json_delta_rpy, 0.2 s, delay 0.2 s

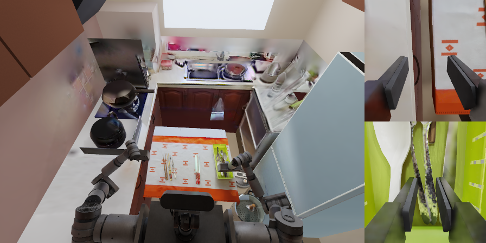R 486 -298 30, 26 2 -97, 7 -100 0, 17. L 473 333 153, 18 1 -98, 0 -100 -1, 36. Camera -110 5 1261, 66 3 -75, 5 -100 0

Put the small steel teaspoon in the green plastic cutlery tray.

{"right": {"position": {"x": 1.0, "y": 3.7, "z": 39.8}, "rotation": {"roll": 0.1, "pitch": -1.7, "yaw": 1.7}, "grip": 0.73}}
